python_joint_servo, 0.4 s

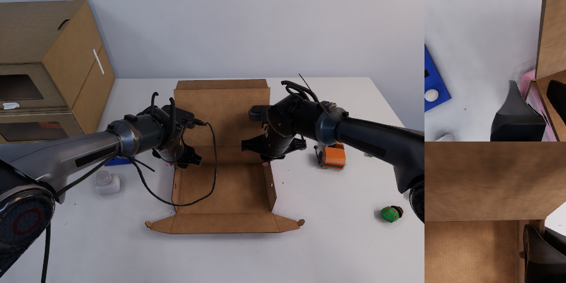R joints 28 110 -83 -9 49 35, 404 -106 62, 30 -1 -95, -1 -100 1, 5. L joints -32 109 -75 20 39 -18, 408 126 55, 40 0 -92, -37 -92 -16, 39. Camera 10 31 575, 65 1 -76, -1 -100 -1
right.servo_j([0.484, 1.914, -1.457, -0.157, 0.849, 0.605])
right.gripper.move(0.005)
left.servo_j([-0.559, 1.899, -1.302, 0.351, 0.685, -0.317])
left.gripper.move(0.039)

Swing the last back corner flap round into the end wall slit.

right.gripper.move(0.002)
left.servo_j([-0.540, 1.917, -1.388, 0.247, 0.804, -0.512])
left.gripper.move(0.014)
